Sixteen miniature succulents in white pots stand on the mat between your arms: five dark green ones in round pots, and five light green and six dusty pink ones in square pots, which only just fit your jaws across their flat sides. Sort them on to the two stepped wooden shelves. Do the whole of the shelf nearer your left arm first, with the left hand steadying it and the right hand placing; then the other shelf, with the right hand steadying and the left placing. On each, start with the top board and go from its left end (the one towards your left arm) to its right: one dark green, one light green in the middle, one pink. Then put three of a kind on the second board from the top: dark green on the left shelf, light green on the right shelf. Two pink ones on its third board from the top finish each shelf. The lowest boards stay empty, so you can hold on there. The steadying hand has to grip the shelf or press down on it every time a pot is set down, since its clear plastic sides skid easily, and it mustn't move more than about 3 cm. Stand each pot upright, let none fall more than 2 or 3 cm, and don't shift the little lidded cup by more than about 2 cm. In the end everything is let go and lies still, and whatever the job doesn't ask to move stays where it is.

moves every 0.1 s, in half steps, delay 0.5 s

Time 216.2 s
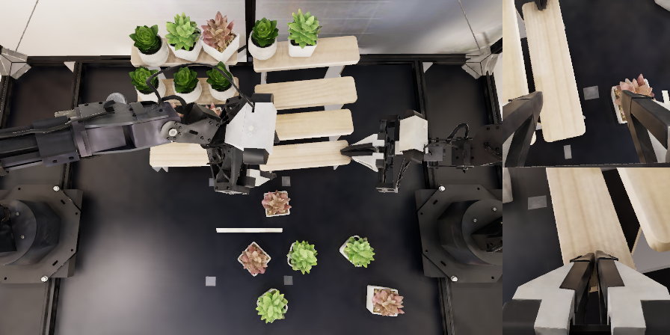C578 R546662297414549512514500599000 L506638284571570488479505402057

R504510496 L449572404462534477500
R504512496 L462558429466522483500
R504512496 L469544446471514489500
R504512496 L481530470480504496500
R504510496 L487520485486500501500
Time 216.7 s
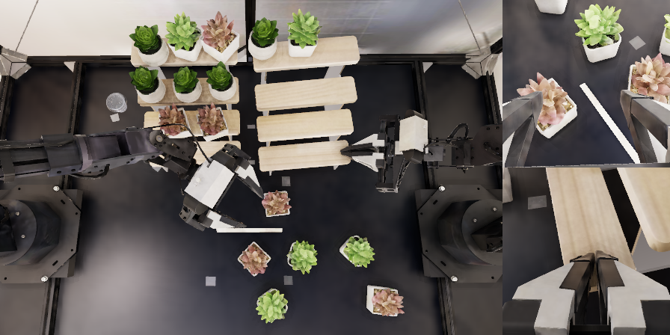C578 R546662297414549512514500599000 L496649260570551450440506421057

R504510496 L491516493490498505500
R504510496 L492516495493496507500
R504510496 L492516495493496507500
R504510496 L492516495493496507500
R504510496 L493512495494498505500
